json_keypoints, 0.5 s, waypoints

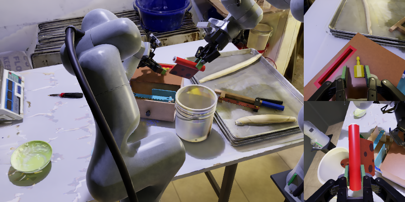R 517 -81 243, -33 80 -50, 92 15 -37, 27. L 686 18 135, 15 -73 -66, -98 -21 0, 42. Camera -482 407 966, 74 -22 -64, -29 -96 -1
{"right": {"points": [556.9, -176.9, 303.4, 495.7, -84.3, 252.0, 538.7, -77.3, 234.8]}, "left": {"points": [667.4, 106.2, 214.8, 655.6, 12.0, 135.3, 715.9, 24.6, 135.2]}}

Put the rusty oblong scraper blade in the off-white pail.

{"right": {"points": [557.1, -176.8, 303.4, 508.0, -82.2, 247.2, 526.8, -79.1, 239.7]}, "left": {"points": [656.0, 150.5, 262.7, 644.0, 56.5, 182.9, 704.3, 69.1, 182.7]}}
